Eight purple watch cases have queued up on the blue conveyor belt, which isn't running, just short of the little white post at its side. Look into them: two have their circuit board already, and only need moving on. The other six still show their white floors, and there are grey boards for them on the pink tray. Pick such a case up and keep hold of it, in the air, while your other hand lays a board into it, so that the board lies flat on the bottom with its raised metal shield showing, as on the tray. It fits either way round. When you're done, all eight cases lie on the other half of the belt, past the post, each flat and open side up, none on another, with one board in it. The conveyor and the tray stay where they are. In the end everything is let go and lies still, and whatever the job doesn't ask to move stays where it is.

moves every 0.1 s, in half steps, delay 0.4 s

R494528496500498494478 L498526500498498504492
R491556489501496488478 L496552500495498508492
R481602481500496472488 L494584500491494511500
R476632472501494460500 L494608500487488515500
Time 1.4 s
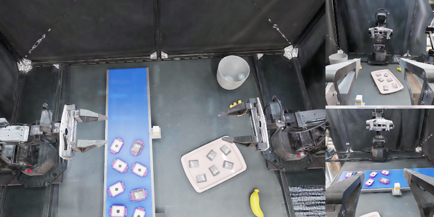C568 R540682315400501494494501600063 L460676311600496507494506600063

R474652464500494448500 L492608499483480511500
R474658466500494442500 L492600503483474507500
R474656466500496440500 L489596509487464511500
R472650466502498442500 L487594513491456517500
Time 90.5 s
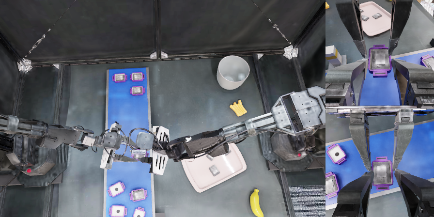C568 R478727306429570509515503599033 L478729305584552485518500598037

hold
hold
hold
R522488496
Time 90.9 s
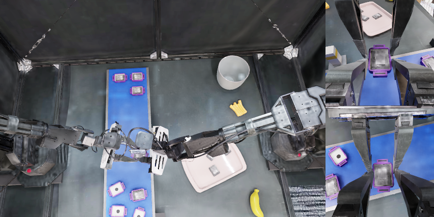C568 R478726306428569509515503599033 L478729305584552485518500598037

R545474491
R591492494502484502508 L488500527500496498490
R626518501504470506508 L480500555502490494490
R642544510503454508505 L462504608504480494490
R645562520504444506500 L452506637505474492490
R649572524502434500500 L443508654504474494490
R653578521502428496500 L441508656502476496490
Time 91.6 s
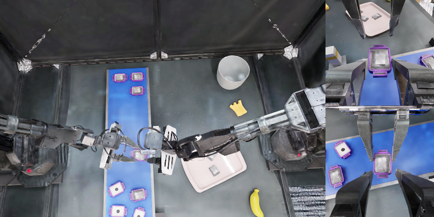C568 R490723304425566503506503600040 L476729308585551486517499599037

R659582517503426490500 L439512652498480500490
R661582513501428486500 L441510652498484500490
R646576510499440484500 L443508654496486502490
R630572507499450484500 L443508654496488502490
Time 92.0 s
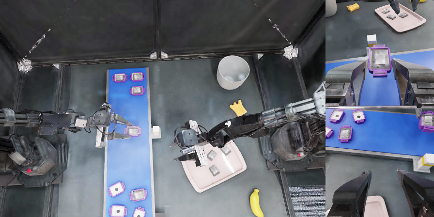C568 R513731308425562475468499595040 L468730334588547501502495600037

R600564501497466486500 L450520635496494504490
R578554499495478486500 L460530613496498506490
R550538496495490488500 L475542572496502506490
R532526494495498490500 L485550541496502506490
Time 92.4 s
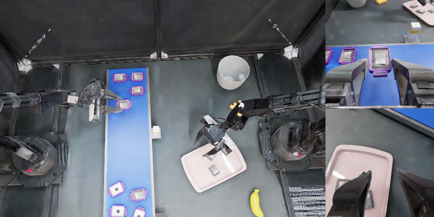C568 R533740311440565453436497577040 L459731357588547507494497600037

R523520492495500492500 L493552520
R519518493495502492500 L497550514
R519518493495502492500 L497530512
R519518493495504492500 L497510512
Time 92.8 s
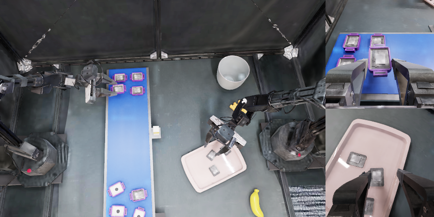C568 R542745312450568447426498567040 L453737373586550506493500600037

R512514495496502494500 L497500512500498500514
R508508497 L497498510500498500510
R504504500 L497498510500498500506
L495500510
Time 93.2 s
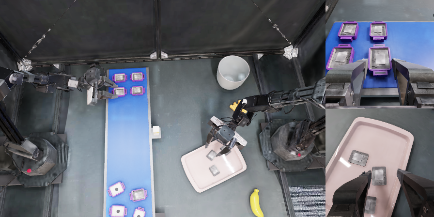C568 R544746311451568446426500567040 L453745374586552504495501600037

L495500510
L498500506
hold
hold
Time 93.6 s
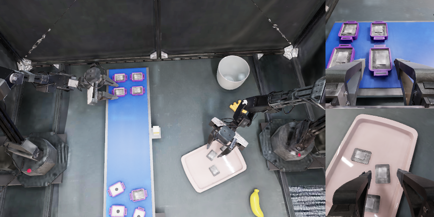C568 R545748311452569445427502568040 L453745374586552504495500600046

hold
hold
L500484500
L500468498
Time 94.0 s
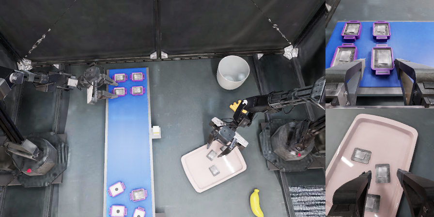C568 R545748311452569445427503568040 L452745375586552505494500600046

L501448492502498498506
L501440486506496498506
L502454440502498502500
L501468398498498506500
L506484358493500512500
L507496344491498515500
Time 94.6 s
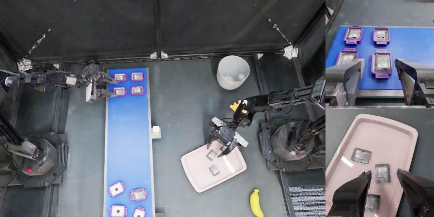C568 R545748311452569445427503568040 L452739375586551506493501600050

L503504340493492520500
L501506340492488524500
L498508358496484522500
L494510379503482518500
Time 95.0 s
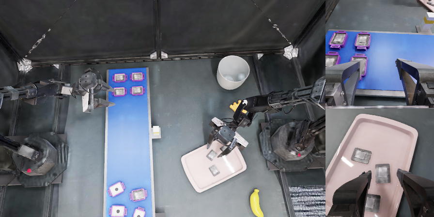C568 R545748311452569445427503568040 L452733359583555507489503599052

L493510399505480514500
L490512413507480515500
L490512419509478509500
L491510421516480505500
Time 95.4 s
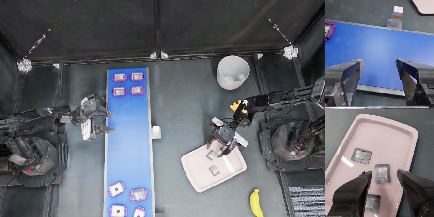C568 R545748311452569445427503568040 L454732334576564512480505598052

L494506411520480497500
L501498400523480490500
L505496376521486479500
L506498364518492475500
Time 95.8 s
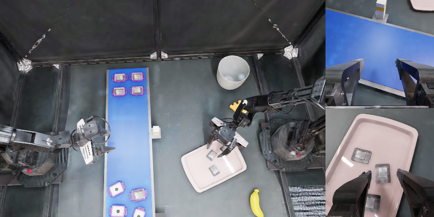C568 R545748311452569445427503568040 L453734315569568525463503593052

L505510374514498479500
L504522390509500485500
L501526424507500490500
L502522444504502494500
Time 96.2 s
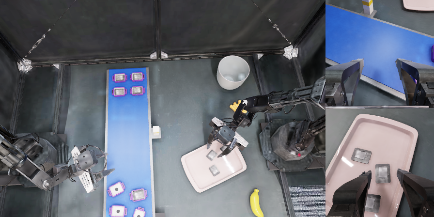C568 R545748311452569445427503568040 L453734297570561537453500588052

L502510472506502496500
L501502488506502496500
L500496498
L500496500
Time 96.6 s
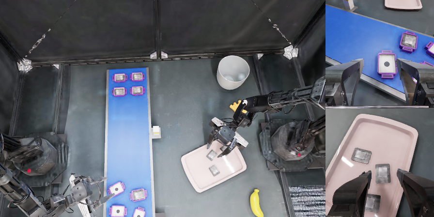C568 R545748311452569445427503568040 L454738279574554540452501588052

L500494498
L500494498
L500496498
hold
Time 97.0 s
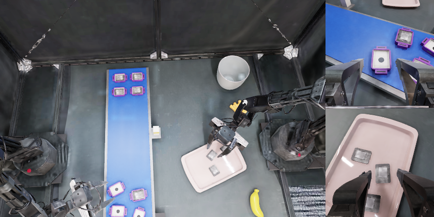C568 R545748311452569445427503568040 L454740277574553541452501588052

hold
hold
hold
hold
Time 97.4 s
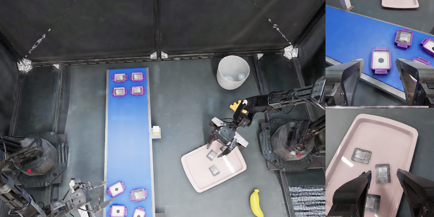C568 R545748311452569445427503568040 L454739277575552541452500588052

R500514496 L504510504
R500530494 L509522509
R502528496 L513530513
R502518496 L515532517
R502508496 L509526519
R502506496 L503518516
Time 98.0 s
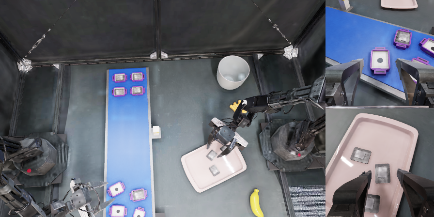C568 R545750311452568445426502568040 L454740276576551540453500589052

R502504496 L499512514
R502502496 L499508514
R502502498 L499506514
R504502498 L499504514
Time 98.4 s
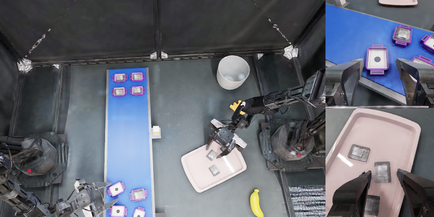C568 R545752311452568445427502568040 L457744276576551539454501589052

R504502498 L497506516
L497506516
R502502500498500500482 L497504512500498502476
R502502500498500500482 L497504512500498502476
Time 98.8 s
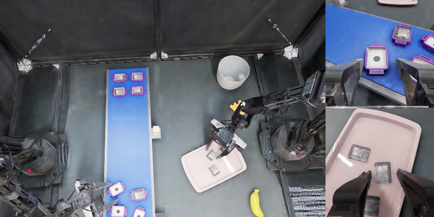C568 R545752311452568445427502568040 L457745276577551539454501589052

R502500498500500500489 L497504510500498502486
R500500502500500500495 L497502508502498502492
R502502502500500498495 L497504508502498502492
R500500502500500500495 L497502508500498502492
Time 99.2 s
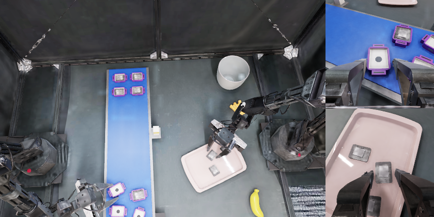C568 R545752310452568445427503568031 L457745277577551539454501589039

R500500502500500500505 L498502506
L498502506
R500486502500498498500 L498500506504494506490
R500472502 L498496506503488510490
R496450502500506504500 L500476502500494504490
R488432503499514514500 L502458498496504494490
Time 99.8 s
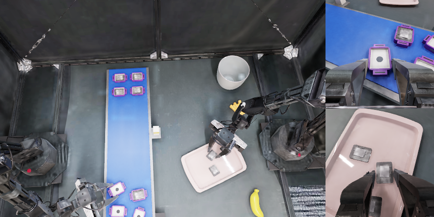C568 R545752310452568445427503568028 L457745277576551539454501589037

R490404501496536524500 L507440492496510496490
R492380501490554531500 L509428491498512502490
R460384495490566527500 L518430505495516516490
R431398489491568519500 L529436520488518527490
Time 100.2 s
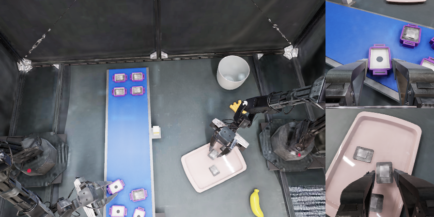C568 R546748310451568446428503569028 L456743280572554543450497587037

R399438479494566502500 L538454529480530529490
R375466477495566488500 L542468529472538526490
R353482476495570480500 L544478527471550512490
R341488475494572477500 L544482527470554498490
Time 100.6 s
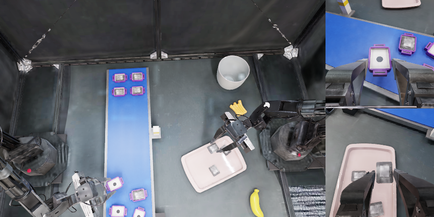C568 R540728311425557468459497591028 L457733283569562537459491591037

R338486473495556486500 L546482529475554480490
R340488471495542492500 L548480531480550467490
R368484473496522500500 L542484527488540467490
R421480480496508504500 L540482525498526470490
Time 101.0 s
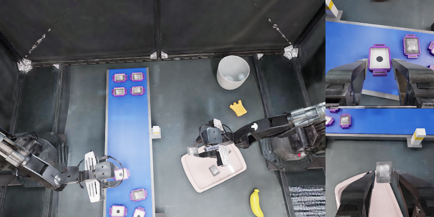C568 R521725308424564495494500600028 L462732290564576513482498598037

R435476477498500506500 L548484533503520464490
R455474483498498506500 L553484542502510466490
R471474488498498506500 L555484552504502470490
R483474491497500508500 L536486529503500482490
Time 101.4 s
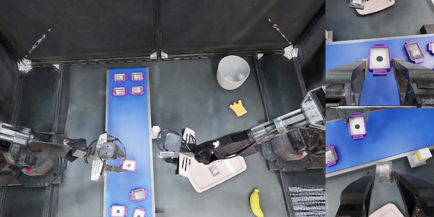C568 R498727305430570512518501598028 L469731297574567488510507599037

R485474491497500508500 L526484506501502490490
R487474491497500508500 L520482495501504492490
R486474493498498506500 L519480493501504492490
R490478493 L519480493501504492490
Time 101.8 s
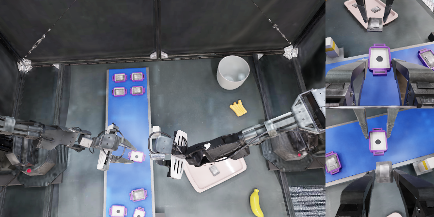C568 R493727304430571512518501598028 L475732306583555486516501599037

R492482495 L519482493500504494490
R496488498 L517484493
R498490498 L510490495
R498492498 L506494496
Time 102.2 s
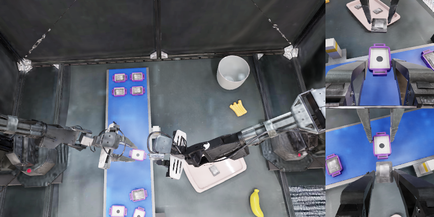C568 R492726303429570511518502598028 L475732306583554485517501599037

R500494498 L502496496
L500498496
hold
hold
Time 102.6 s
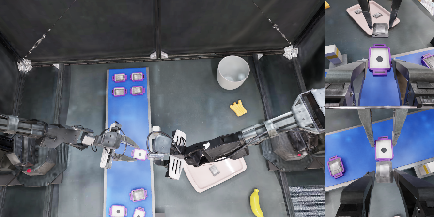C568 R491725303429569511518503598028 L477730306584552485518500598037

hold
hold
hold
hold
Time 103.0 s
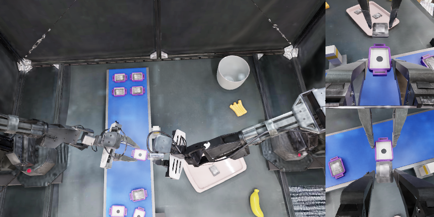C568 R491724303428569511517503598028 L477730306584552484518500598037

R484504503
R465506510
R451510515
R444518522
R452524523
R461530519
R477524514
R489516511
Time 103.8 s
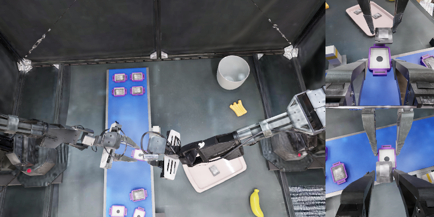C568 R485723302428568509515503599028 L477729306584552484518500598037

R495510510
R497510510
R497508510
R497508510
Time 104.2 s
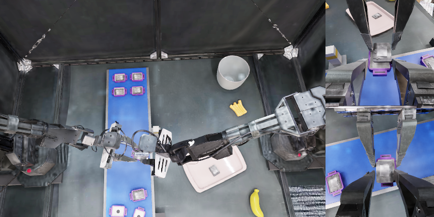C568 R480726304428569510516503599028 L477729306584552484518500598037

R497506508
R497504508
R498500504
hold
hold
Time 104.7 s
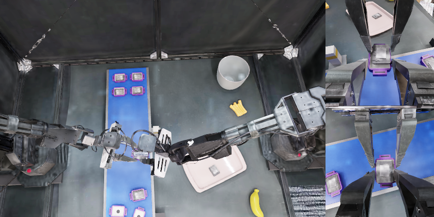C568 R480727305428569510517503599028 L477729306584552484518500598037

hold
R502502500500500500514
R500500500500500500506
hold
hold
